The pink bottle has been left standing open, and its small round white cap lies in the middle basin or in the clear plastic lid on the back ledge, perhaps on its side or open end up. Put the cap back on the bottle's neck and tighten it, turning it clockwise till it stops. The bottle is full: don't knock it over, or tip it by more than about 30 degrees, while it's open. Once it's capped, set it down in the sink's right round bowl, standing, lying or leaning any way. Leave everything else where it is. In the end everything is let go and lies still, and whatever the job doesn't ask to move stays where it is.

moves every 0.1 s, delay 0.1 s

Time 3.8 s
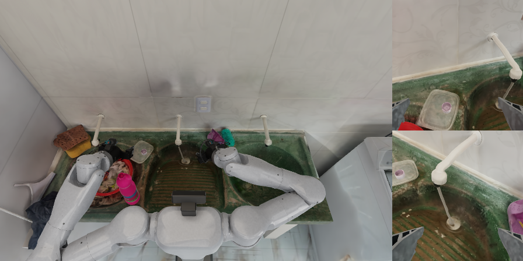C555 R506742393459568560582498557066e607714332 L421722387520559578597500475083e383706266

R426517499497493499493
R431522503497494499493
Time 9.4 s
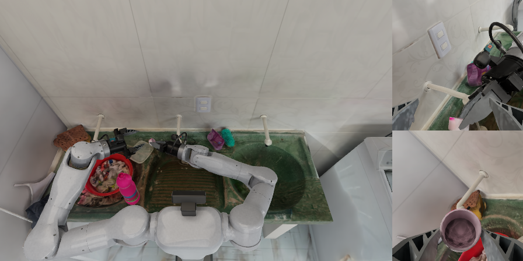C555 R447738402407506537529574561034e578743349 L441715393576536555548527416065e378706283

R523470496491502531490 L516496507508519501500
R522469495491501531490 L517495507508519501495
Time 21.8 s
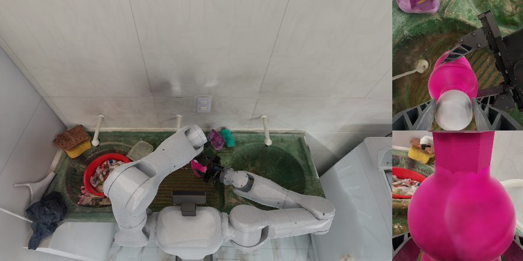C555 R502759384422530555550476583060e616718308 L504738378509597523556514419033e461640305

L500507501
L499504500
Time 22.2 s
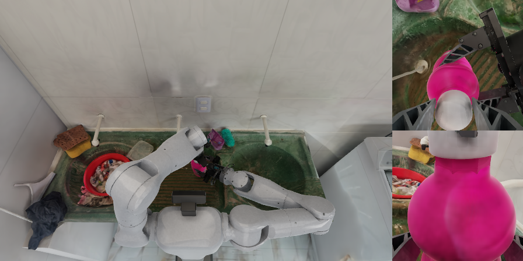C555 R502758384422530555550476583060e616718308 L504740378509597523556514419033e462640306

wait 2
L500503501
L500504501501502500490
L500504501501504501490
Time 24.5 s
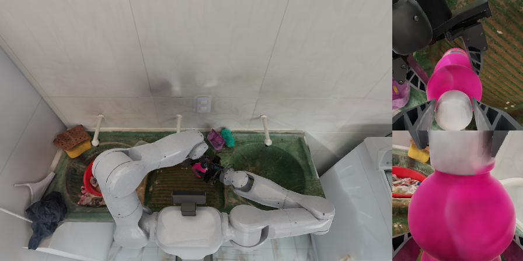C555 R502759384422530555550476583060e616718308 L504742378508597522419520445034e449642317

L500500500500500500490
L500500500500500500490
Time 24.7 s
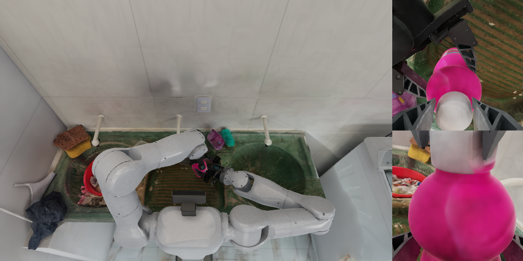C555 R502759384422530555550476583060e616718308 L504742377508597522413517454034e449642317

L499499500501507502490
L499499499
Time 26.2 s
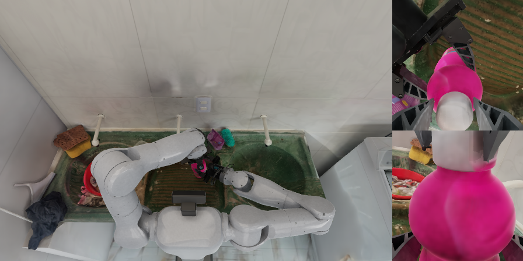C555 R502758383422529555549476584060e616718308 L503741378507597522408515465044e448642317

R502503501
R502503501
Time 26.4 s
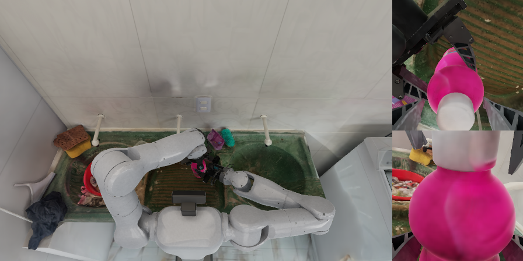C555 R502758383421529555549476584060e616718308 L503742378507597522408515465055e448642317

R501503501
R501502501
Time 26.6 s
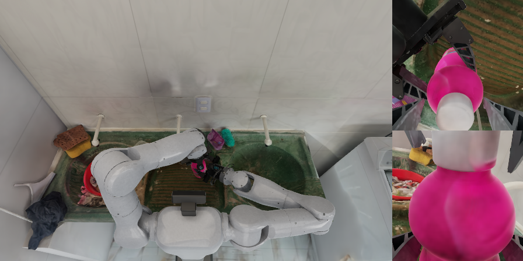C555 R502758383422529555549476584060e616718308 L503742378507597522408515465055e448642317

L500493499
L499486497
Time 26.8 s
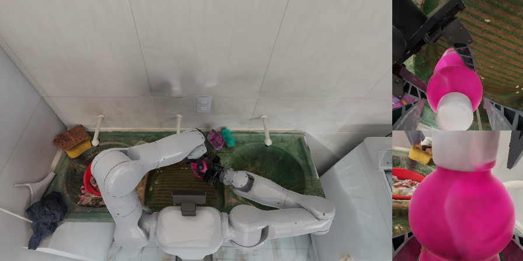C555 R502758383422529555550476584060e616718308 L503741377507597522408515465055e448642317

L491472495
L482462494
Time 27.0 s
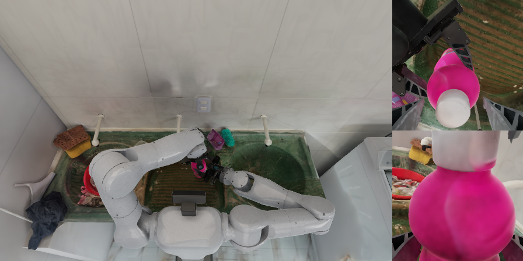C555 R502758384422529555550476583060e616718308 L502738376507597521407514465055e446641315

R506498501499501501490 L472462496
R513494502 L466466497
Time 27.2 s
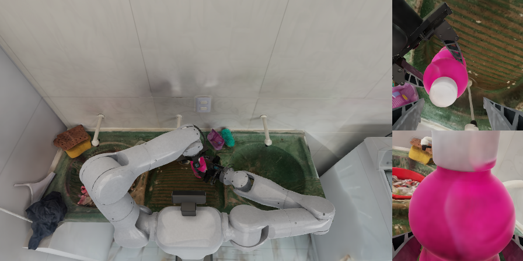C555 R502758383422530555550477584060e616717308 L497730375507597521407514465055e440640311

R530486507497504502490 L472478498
R544479511495507503490 L481487500e477504494
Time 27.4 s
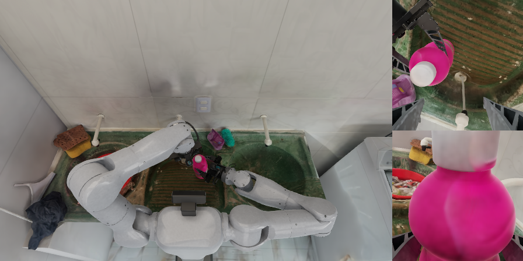C555 R505757383422530554551480584060e617715305 L491724374507597522407515465055e434641307

R560480514495510503490 L490495500e486503500
R569482514494512504490 L498498500
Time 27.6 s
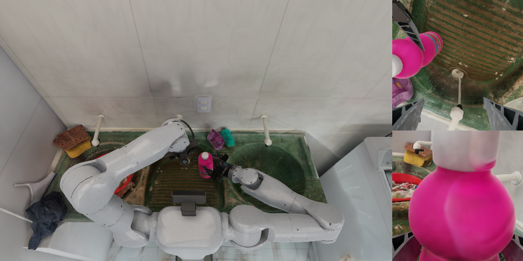C555 R514753385423530556555486582060e618710297 L487722375507597522408515465055e430641306

R575490514495515503490
R576495512496516502490
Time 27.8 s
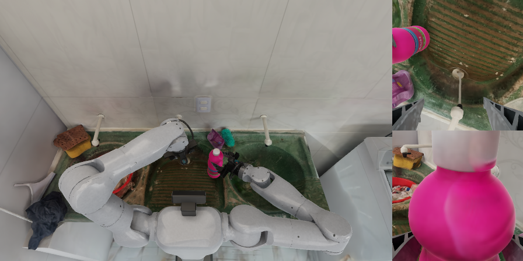C555 R528750387427530561562492578060e617705288 L487722375508597522408515465055e429642306

R575502509495517501490
R574505508496517501490
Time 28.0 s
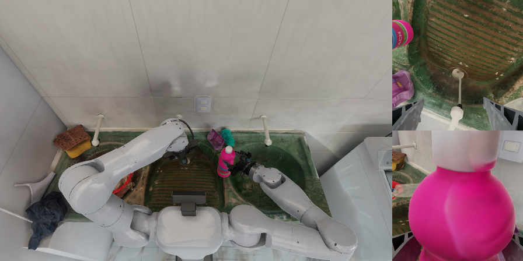C555 R543750389433531568570496571060e615700280 L487722375508597522408515465055e429642306

R572513507497517501490
R571521506498518501490
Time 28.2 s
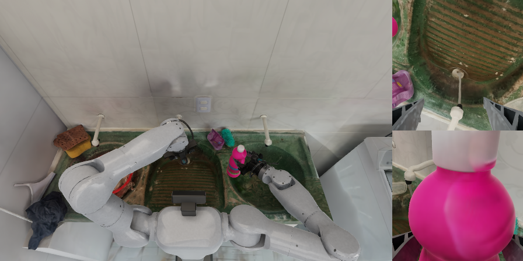C555 R557751391441532574578498562060e614697275 L487722375508597522408515465055e429642306

R567529505499518501490
R564534504499517500490
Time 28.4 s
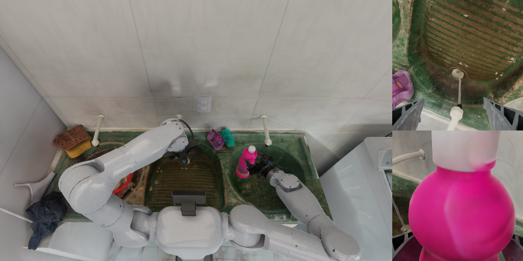C555 R571755392451532581585499552060e613696274 L487722374507597522408515465055e429642306

R554538503499515500490
R545539504499513500490
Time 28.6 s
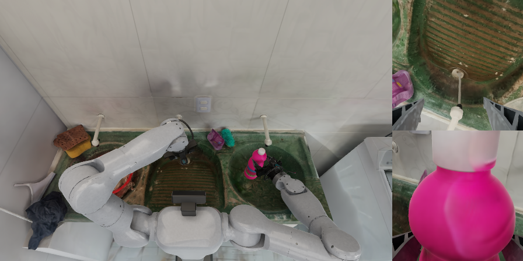C555 R584763393461532586591499541060e613697274 L487722374507597522408515465055e429642306

R530542503499509500490
R520544503500507500490
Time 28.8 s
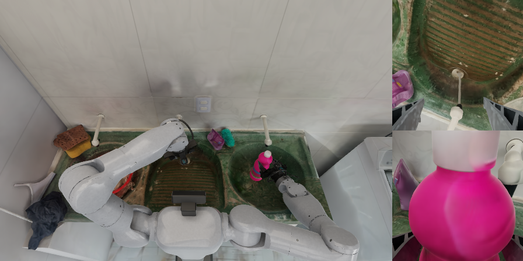C555 R593771394469533589594499533060e615699278 L487722374507597522408515465055e429642306

R511542502499505501490
R507539502499504500490
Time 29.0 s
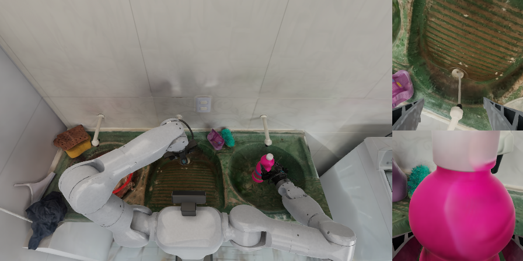C555 R597779394473533591596499528060e616702282 L487722374507597522408515465055e429642306

R504526502
R502517501
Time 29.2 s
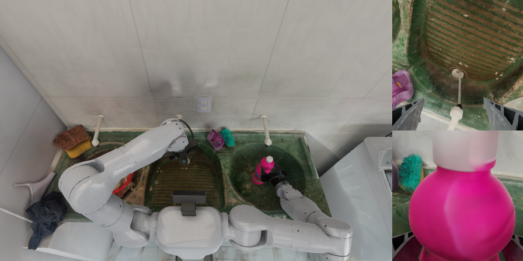C555 R598786394476533591597499526060e617704286 L487722374507597522408515465055e429642306

R501507501
R501502500
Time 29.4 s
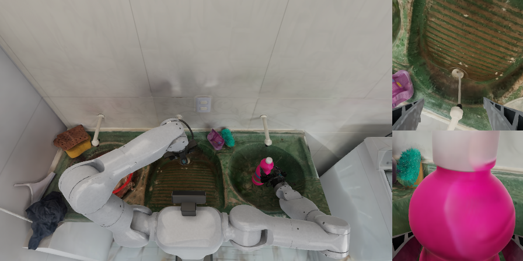C555 R598789395476533591597499526060e617706288 L487722374507597522408515465055e429642306

hold
hold
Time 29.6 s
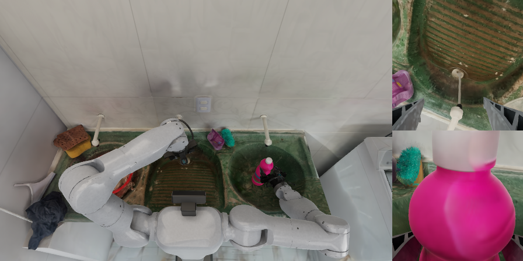C555 R598789395476533591597499526060e617706289 L487722374507597522408515465055e429642306

hold
R501501500501501501490
R501504500
R500506500501501501490
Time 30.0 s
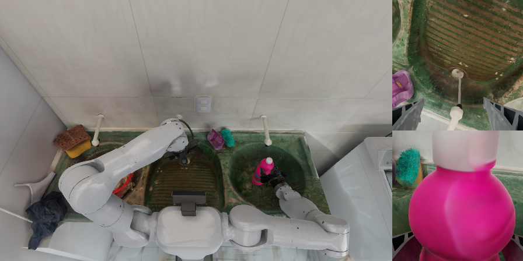C555 R598789395476532592597500525060e617706289 L487722374507597522408515465055e429642306

R501505501
R500506500
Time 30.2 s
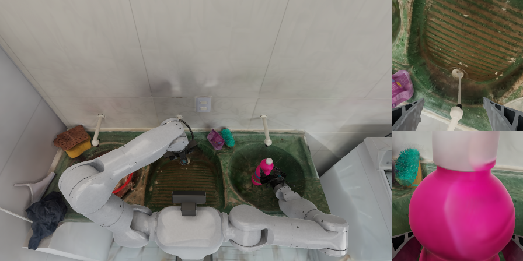C555 R599790395476532592597500525060e618707290 L487722374507597522408515465055e429642306

R500506500
R500504500
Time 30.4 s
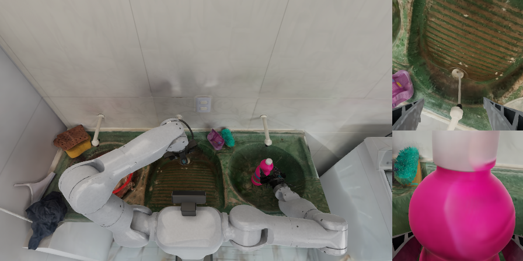C555 R599792395476531592597500525060e618708291 L487722374507597522408515465055e429642306

R500504500
R501504500
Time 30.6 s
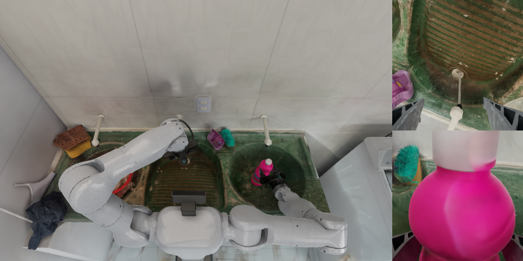C555 R598792395476531592597500525060e618708291 L487722374507597522408515465055e429642306

R500506500
R500504500
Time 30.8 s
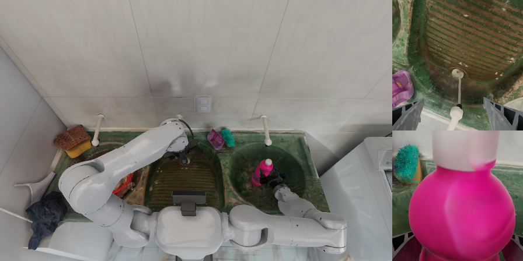C555 R598793395476531592597500525060e618709292 L487722374507597522408515465055e429642306

R501506499
R501508499
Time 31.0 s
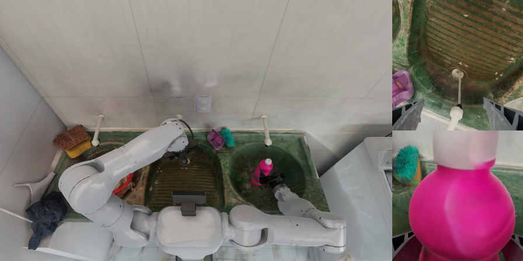C555 R598793395476530592597500525060e618709292 L487722374507597522408515465055e429642306

R501510498
R500500500500500500490
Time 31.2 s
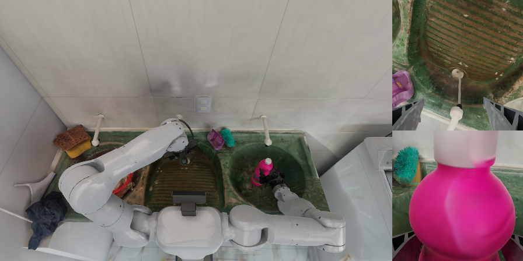C555 R598793396476529593597500525060e618710293 L487722374507597522408515465055e429642306

R500500500
hold
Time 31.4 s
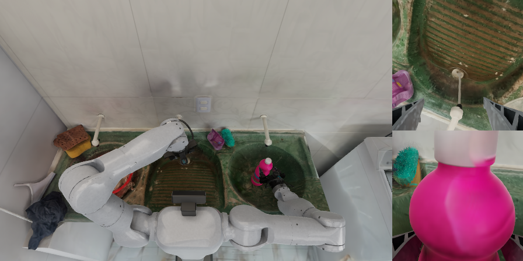C555 R598793396476529593597500525059e618710293 L487722374507597522408515465055e429642306

hold
hold
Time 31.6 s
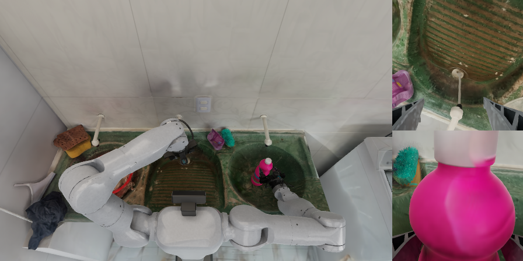C555 R598793396476529593597500525059e618710293 L487722374507597522408515465055e429642306

R500501500500500500525
R500501499500500500525
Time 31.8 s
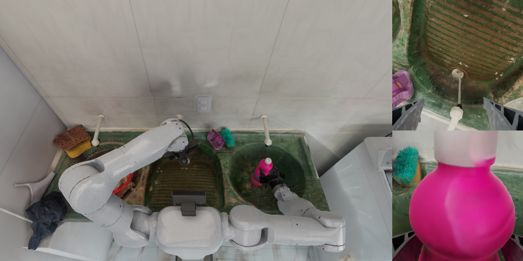C555 R598793396476529593597500525061e618710293 L487722374507597522408515465055e429642306

R500501499500500500520
hold
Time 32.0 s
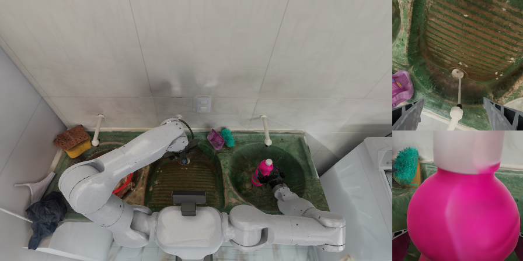C555 R598793396476529593597500525081e618710293 L487722374507597522408515465055e429642306

hold
hold
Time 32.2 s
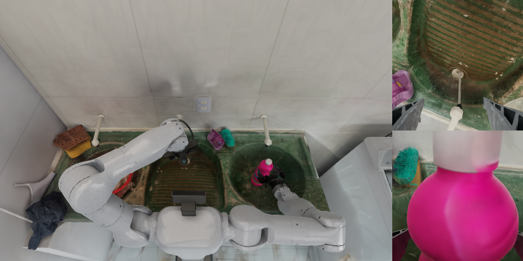C555 R598793396476529593597500525082e618710293 L487722374507597522408515465055e429642306

hold
R501500496
R502498492
R505494482
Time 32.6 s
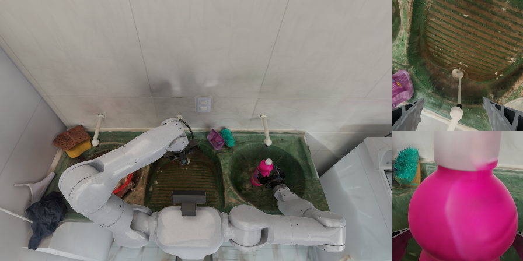C555 R599793395476529593597500525082e618709293 L487722374507597522408515465055e429642306

R507491474
R510483469
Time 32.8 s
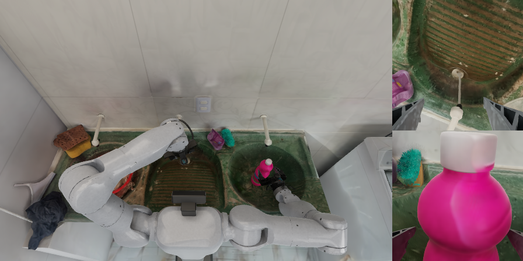C555 R599791391476528593597500525082e617707290 L487722374507597522408515465055e429642306

R511475467
R511467472
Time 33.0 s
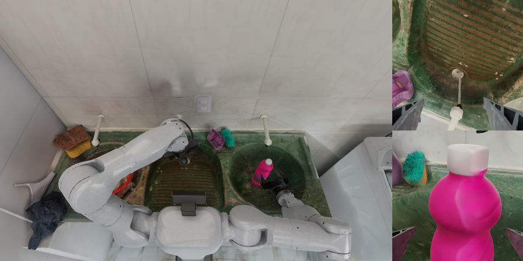C555 R600788385475529592597500526082e617703285 L487722374507597522408515465055e429642306

R510463477
R507471485
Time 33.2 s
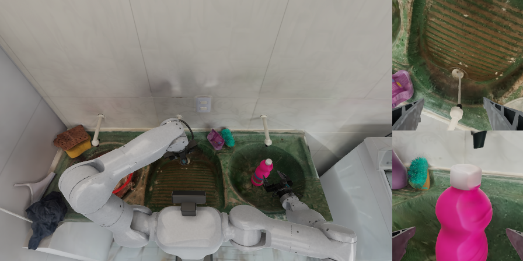C555 R602781380475529592597501526082e615697279 L487722374507597522408515465055e429642306

R506480491e491489478
R502490496e495497487
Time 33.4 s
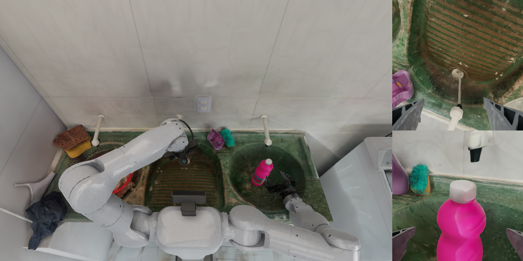C555 R603776377476529593597500525082e612694274 L487722374507597522408515465055e429642306

R502494500
hold
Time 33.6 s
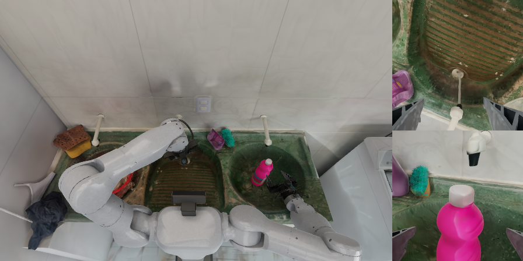C555 R604774376476529593597500525082e612693272 L487722374507597522408515465055e429642306

hold
hold
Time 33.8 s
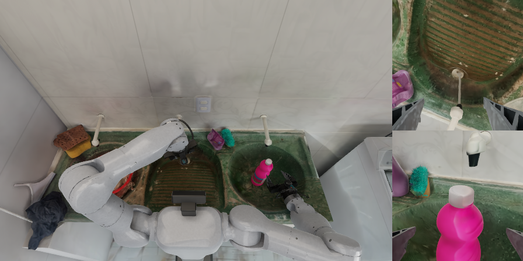C555 R604774376476529593597500525082e612693271 L487722374507597522408515465055e429642306

hold
hold
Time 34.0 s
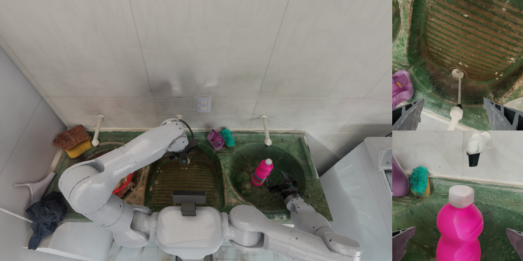C555 R604774376476529593597500525082e612693271 L487722374507597522408515465055e429642306

hold
hold
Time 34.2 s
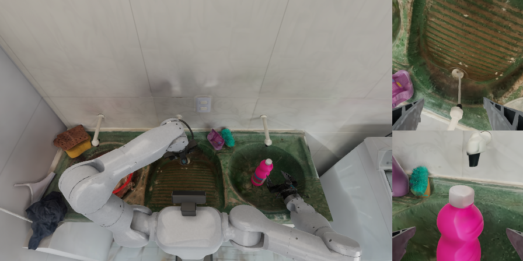C555 R604774376476529593597500525082e611693271 L487722374507597522408515465055e429642306

hold
hold
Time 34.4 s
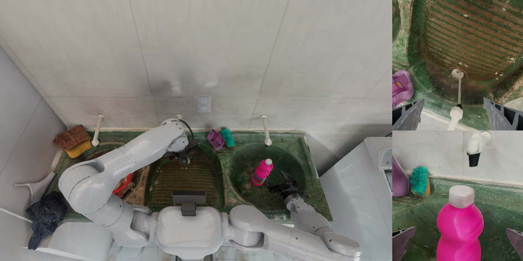C555 R604774376476529593597500525082e611693271 L487722374507597522408515465055e429642306

hold
hold
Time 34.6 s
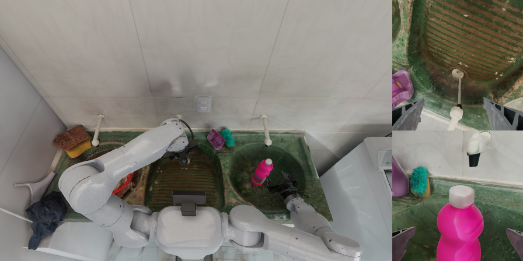C555 R604774376476529593597500525082e611693271 L487722374507597522408515465055e429642306

hold
hold
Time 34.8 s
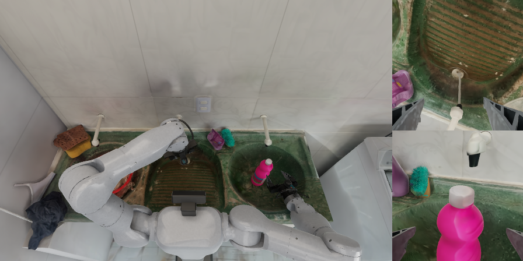C555 R604774376476529593597500525082e611693271 L487722374507597522408515465055e429642306

done
